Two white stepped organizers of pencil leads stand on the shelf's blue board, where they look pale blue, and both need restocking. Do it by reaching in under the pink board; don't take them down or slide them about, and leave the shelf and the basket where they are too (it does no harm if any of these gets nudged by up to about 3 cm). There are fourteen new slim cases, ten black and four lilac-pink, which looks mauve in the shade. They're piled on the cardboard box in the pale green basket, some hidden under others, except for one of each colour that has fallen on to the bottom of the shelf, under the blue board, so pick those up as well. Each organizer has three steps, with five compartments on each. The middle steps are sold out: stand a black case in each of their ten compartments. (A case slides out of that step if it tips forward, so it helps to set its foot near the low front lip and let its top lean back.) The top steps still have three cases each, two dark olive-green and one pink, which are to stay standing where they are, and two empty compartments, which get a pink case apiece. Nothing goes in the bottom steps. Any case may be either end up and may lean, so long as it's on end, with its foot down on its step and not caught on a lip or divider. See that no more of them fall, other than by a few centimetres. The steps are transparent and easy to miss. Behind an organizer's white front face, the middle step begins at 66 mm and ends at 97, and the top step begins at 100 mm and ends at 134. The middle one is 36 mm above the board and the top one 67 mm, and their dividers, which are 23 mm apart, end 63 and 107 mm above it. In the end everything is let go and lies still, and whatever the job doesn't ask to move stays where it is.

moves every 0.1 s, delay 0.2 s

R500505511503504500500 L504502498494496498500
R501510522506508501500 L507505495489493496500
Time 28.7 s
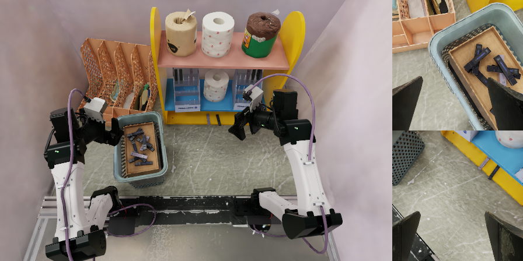C560 R540667353434553553567511573090 L424676351531551580594497466090

R501516529511512502500 L513504494483490494500
R499513533517514504500 L515498494481488494500
R497509532521515505460 L519492495481486496460
R497505534522515506460 L521492494480484497460
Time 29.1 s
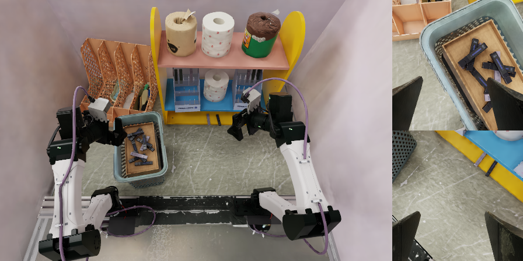C560 R541676357438555556572511569090 L427680350530559575595489470090

R498505537521516507460 L524496490479482498460
R498508539520516508483 L525496488478480498484
R498511539519516507488 L524498487479478499488
R498511538518516507500 L523498488479476500500
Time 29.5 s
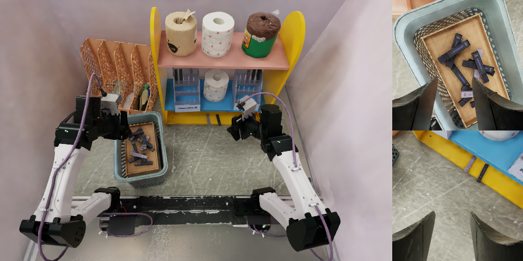C560 R540687362444547568579505561043 L436680349527574562596481481043

R498509538518516507500 L519498488480474501500
R499510538517516506500 L515497489481472502500
R499510535517516506500 L513496490485476503500
R499506533518516506500 L513496491489482503500
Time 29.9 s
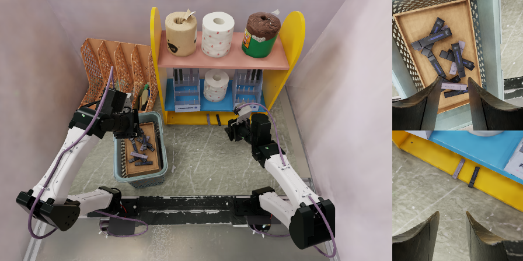C560 R539700369452540578586503551036 L446681346519586547598478501036

R500501531519515507500 L508494493495489503500
R500497529519515507500 L503493497499494502500
R501493527520515508500 L498492499501496501500
R500491525520515508500 L497492501502498501500
